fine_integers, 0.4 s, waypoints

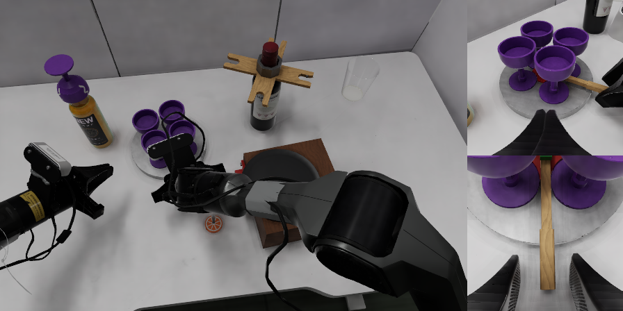R 362 66 32, 52 18 -83, 34 -94 2, 36. L 351 208 115, 64 -61 -47, -69 -72 0, 0. Camera 17 1 694, 51 -5 -86, -10 -99 0
36238,6613,3233,-28826,-5154,-8726,3563,35105,20790,11455,22339,-8941,13443,0

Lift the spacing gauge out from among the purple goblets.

36505,6739,3607,-28744,-5039,-8800,0,35106,20783,11457,22338,-8936,13450,0
